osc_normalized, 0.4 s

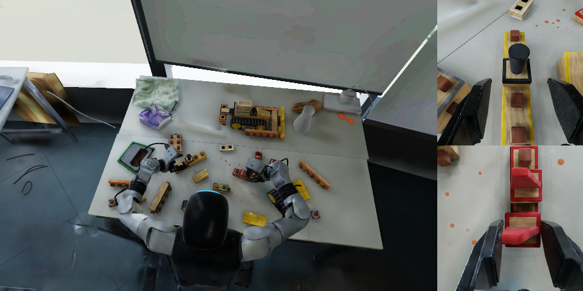R 328 -158 45, 19 47 -86, 94 -33 3, 31. L 375 149 61, 49 -70 -52, -82 -58 1, 51. Camera -153 -39 1107, 51 3 -86, 7 -100 0

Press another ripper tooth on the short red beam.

[-0.006, 0.001, -0.030, 0.053, -0.123, 0.007, 1.00, 0.000, 0.000, 0.000, 0.000, 0.000, 0.000, -0.24]
